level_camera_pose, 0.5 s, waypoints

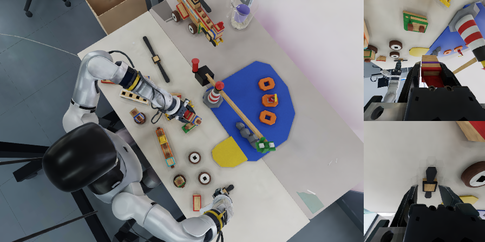R 163 874 -138, 20 97 13, -58 1 82, 43. L 29 756 160, 62 75 -24, 54 -19 82, 31. Camera 900, 0 98 19, 100 0 0
R541719215520597513442501582043 L507689290562575476554481582031

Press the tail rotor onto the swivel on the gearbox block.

R542721218521597515444500583044 L507689290562575476554481582000
